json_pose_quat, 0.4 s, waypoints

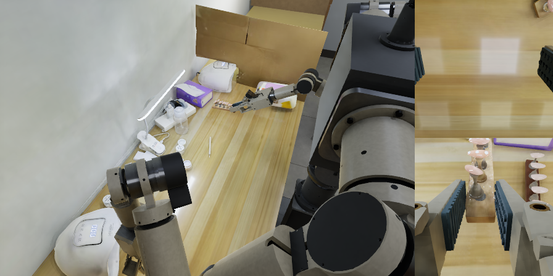R 392 -253 76, 82 -2 -58, -3 -100 1, 21. L 389 439 129, 0 -2 -100, 1 -100 2, 76. Camera 166 607 786, 27 -65 -71, -93 -38 0
{"right": {"position": [0.392, -0.253, 0.076], "rotation": [0.008, 0.888, -0.010, 0.459], "gripper": 0.021}, "left": {"position": [0.389, 0.439, 0.129], "rotation": [0.010, 1.000, 0.006, 0.001], "gripper": 0.076}}

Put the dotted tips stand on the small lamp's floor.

{"right": {"position": [0.383, -0.366, 0.083], "rotation": [0.104, 0.873, -0.202, 0.431], "gripper": 0.008}}
